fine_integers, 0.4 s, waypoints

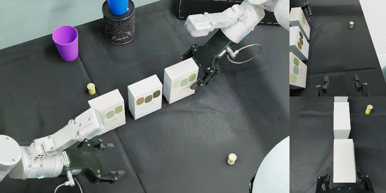R 548 -117 64, -7 67 -74, 99 10 0, 54. L 392 133 93, 2 -77 -64, -100 -2 0, 57. Camera 6 207 961, 50 -19 -85, -36 -93 0
54782,-11690,6450,-16877,-18687,-6555,5364,39234,13284,9269,17229,-16814,8055,5704

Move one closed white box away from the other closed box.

54884,-15028,9547,-16877,-18691,-6553,5356,39233,13285,9266,17232,-16815,8043,5720
